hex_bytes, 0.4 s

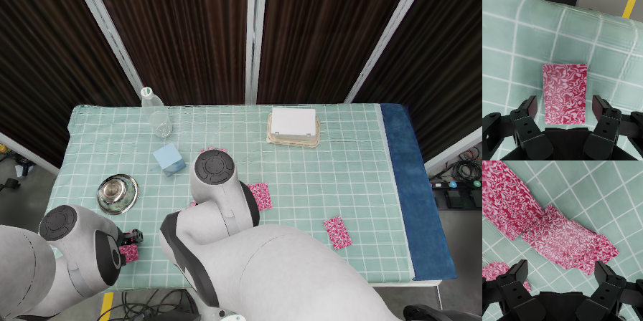R -90 789 212, -14 99 7, -58 -2 -82, 82. L -336 864 107, 0 100 0, -96 0 -27, 68. Camera 892, 0 92 39, 100 0 0

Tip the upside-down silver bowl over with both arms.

61A93086F7DC7D176208A75983B60484387169645F
